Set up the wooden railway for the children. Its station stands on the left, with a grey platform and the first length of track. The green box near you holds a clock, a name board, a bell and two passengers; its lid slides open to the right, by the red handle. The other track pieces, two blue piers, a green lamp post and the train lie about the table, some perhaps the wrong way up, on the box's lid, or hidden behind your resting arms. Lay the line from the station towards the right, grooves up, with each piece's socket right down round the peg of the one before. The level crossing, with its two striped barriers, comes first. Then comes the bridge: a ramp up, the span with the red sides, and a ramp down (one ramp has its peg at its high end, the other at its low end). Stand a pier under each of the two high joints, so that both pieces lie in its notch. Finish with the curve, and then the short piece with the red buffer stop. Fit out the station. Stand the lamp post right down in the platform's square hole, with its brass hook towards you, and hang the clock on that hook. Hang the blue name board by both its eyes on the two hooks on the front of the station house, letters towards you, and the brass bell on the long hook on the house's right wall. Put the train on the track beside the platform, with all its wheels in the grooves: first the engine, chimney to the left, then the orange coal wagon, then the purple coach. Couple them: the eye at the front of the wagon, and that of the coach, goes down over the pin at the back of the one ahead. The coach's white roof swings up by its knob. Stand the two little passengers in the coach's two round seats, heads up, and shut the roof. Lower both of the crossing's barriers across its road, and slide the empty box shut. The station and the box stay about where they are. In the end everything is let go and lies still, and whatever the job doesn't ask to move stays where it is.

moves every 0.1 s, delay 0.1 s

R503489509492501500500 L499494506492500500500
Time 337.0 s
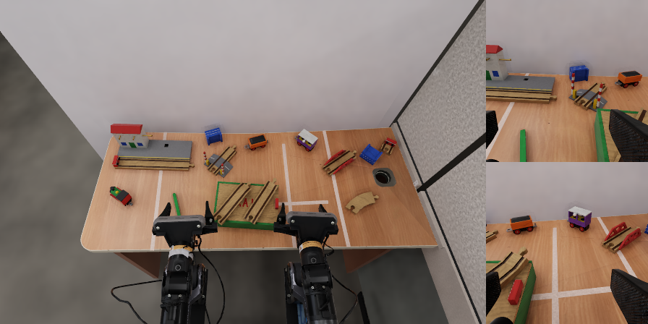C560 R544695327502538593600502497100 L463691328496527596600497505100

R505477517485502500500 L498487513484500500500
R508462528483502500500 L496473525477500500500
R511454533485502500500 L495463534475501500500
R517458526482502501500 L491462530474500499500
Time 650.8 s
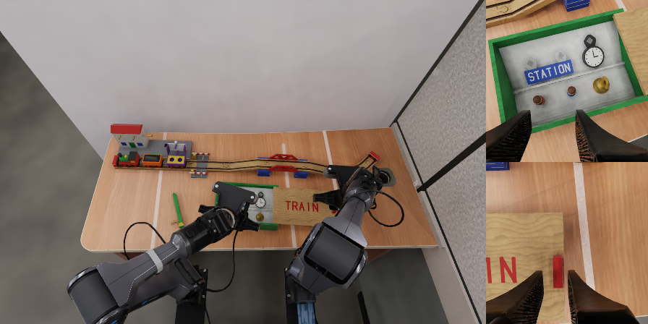C560 R573708332500598517600501494021 L496703324515589544595500469039

hold
L496501503494495501500
L493502506489491502500
L490501510483485503500
L489502511479483503500
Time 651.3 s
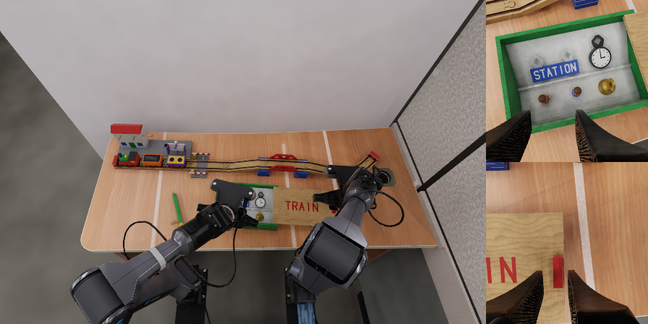C560 R573708332500598517600501494021 L494703326510591540597499476039

L490507511481485503500
L493514509484488502500
L497511506491493501500
L500505503495497500500
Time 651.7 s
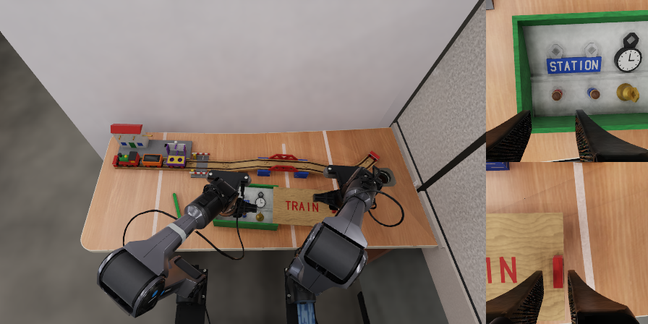C560 R573708332500598517600501494021 L490707329501598522600501492039

L501501502
L502500502
L501500501
L502499501
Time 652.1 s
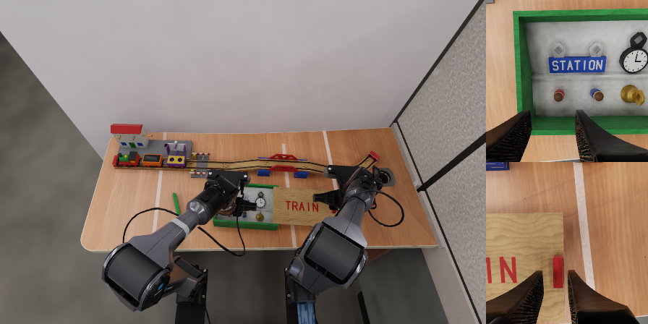C560 R573708332500598517600501494021 L490707329500598519600501494039

hold
hold
hold
hold
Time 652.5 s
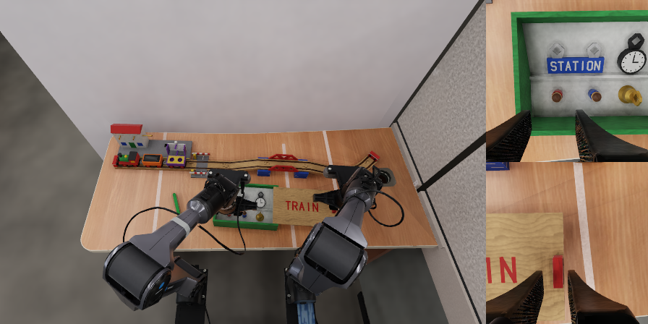C560 R573708332500598517600501494021 L491707329501598519600501494039

hold
L500511503500499499500
L500523506
L501532508
L502536509
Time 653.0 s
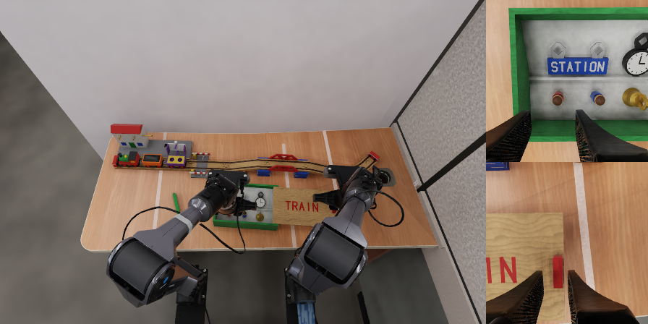C560 R573708332500598517600501494021 L490711330500598517600501495039

L502529508
L502522507503501498500
L502512505503501499500
L501506503
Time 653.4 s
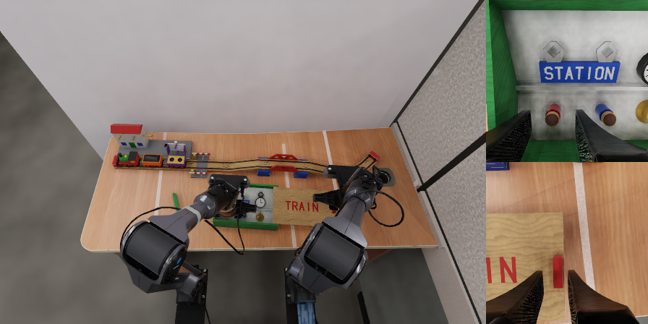C560 R573708332500598517600501494021 L491720332501599517600499495039

L500503502
L500502501
L500502501
L500502501
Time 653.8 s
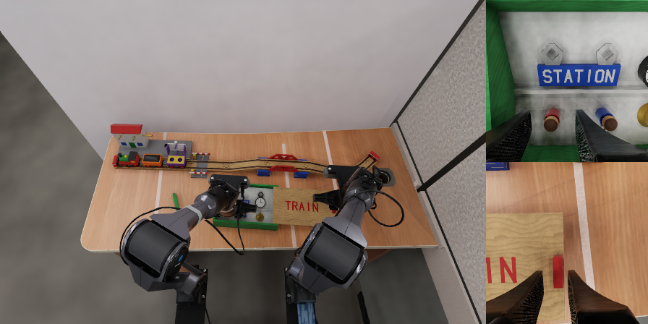C560 R573708332500598517600501494021 L491721332502598518600499495039

L500502501501500500495
L500501500501500500495
L500500500500500500495
L500500500500500500495
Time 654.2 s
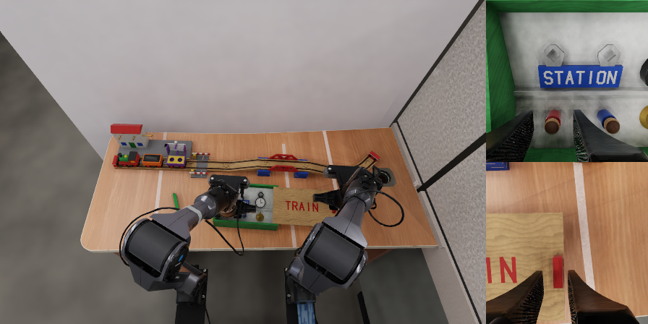C560 R573708332500598517600501494021 L491722333501598519600500495035

L500500500500500499495
L500500500500500499495
L501500500500500500495
L500499500500500500495
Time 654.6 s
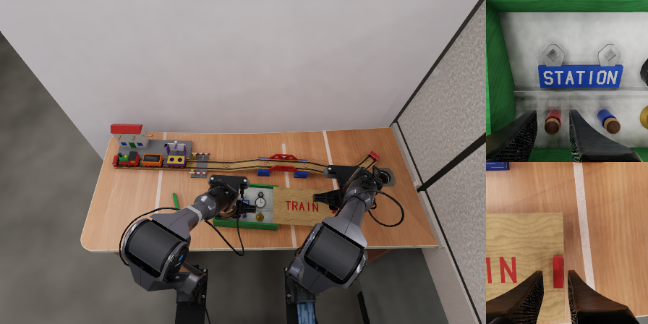C560 R573708332500598517600501494021 L491722333502598519600499495028

L500499500500500500495
L500499500500500500495
L500499500500500500495
L500499500500500500495
